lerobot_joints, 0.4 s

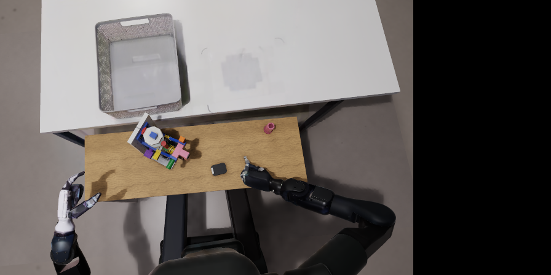R joints -22 -56 70 -15 -112 4 -8, 322 -196 -47, 46 4 -89, -11 99 -1, 13, tips -54 93 158, -58 129 170, -48 91 112, -66 101 104, -85 106 97. L joints 12 28 22 -16 -26 -6 -24, 322 307 183, 40 -91 8, 85 40 34, 67, tips -5 81 163, -6 166 169, 13 109 112, 26 107 111, 47 108 113. Camera 208 -24 1061, 22 -3 -97, -16 -99 -1
{"right_j1.pos": -22.4, "right_j2.pos": -56.4, "right_j3.pos": 70.3, "right_j4.pos": -15.3, "right_j5.pos": -112.1, "right_j6.pos": 4.2, "right_j7.pos": -8.1, "right_grip.pos": 14, "right_thumb_x.pos": -53.9, "right_thumb_y.pos": 93.3, "right_thumb_z.pos": 158.2, "right_index_x.pos": -58.4, "right_index_y.pos": 129.5, "right_index_z.pos": 169.9, "right_middle_x.pos": -48.0, "right_middle_y.pos": 90.7, "right_middle_z.pos": 112.0, "right_ring_x.pos": -65.8, "right_ring_y.pos": 100.6, "right_ring_z.pos": 103.9, "right_little_x.pos": -84.5, "right_little_y.pos": 105.7, "right_little_z.pos": 96.6, "left_j1.pos": 11.9, "left_j2.pos": 27.8, "left_j3.pos": 22.3, "left_j4.pos": -16.4, "left_j5.pos": -25.9, "left_j6.pos": -5.8, "left_j7.pos": -23.7, "left_grip.pos": 72, "left_thumb_x.pos": -4.9, "left_thumb_y.pos": 80.7, "left_thumb_z.pos": 163.5, "left_index_x.pos": -6.2, "left_index_y.pos": 165.7, "left_index_z.pos": 169.4, "left_middle_x.pos": 12.7, "left_middle_y.pos": 109.1, "left_middle_z.pos": 112.4, "left_ring_x.pos": 26.4, "left_ring_y.pos": 106.5, "left_ring_z.pos": 111.1, "left_little_x.pos": 46.8, "left_little_y.pos": 108.4, "left_little_z.pos": 113.3}

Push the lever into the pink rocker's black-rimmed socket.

{"right_j1.pos": -25.7, "right_j2.pos": -57.0, "right_j3.pos": 67.9, "right_j4.pos": -18.0, "right_j5.pos": -94.8, "right_j6.pos": 0.6, "right_j7.pos": -12.3, "right_grip.pos": 0, "right_thumb_x.pos": -53.9, "right_thumb_y.pos": 93.3, "right_thumb_z.pos": 158.2, "right_index_x.pos": -58.3, "right_index_y.pos": 129.4, "right_index_z.pos": 169.9, "right_middle_x.pos": -48.0, "right_middle_y.pos": 90.7, "right_middle_z.pos": 111.9, "right_ring_x.pos": -65.8, "right_ring_y.pos": 100.6, "right_ring_z.pos": 103.9, "right_little_x.pos": -84.5, "right_little_y.pos": 105.7, "right_little_z.pos": 96.6, "left_j1.pos": 11.9, "left_j2.pos": 27.8, "left_j3.pos": 22.3, "left_j4.pos": -16.4, "left_j5.pos": -25.9, "left_j6.pos": -5.8, "left_j7.pos": -23.7, "left_grip.pos": 77, "left_thumb_x.pos": -4.9, "left_thumb_y.pos": 81.2, "left_thumb_z.pos": 163.5, "left_index_x.pos": -6.2, "left_index_y.pos": 165.1, "left_index_z.pos": 169.5, "left_middle_x.pos": 12.6, "left_middle_y.pos": 109.2, "left_middle_z.pos": 112.4, "left_ring_x.pos": 26.4, "left_ring_y.pos": 106.5, "left_ring_z.pos": 111.1, "left_little_x.pos": 46.8, "left_little_y.pos": 108.4, "left_little_z.pos": 113.3}
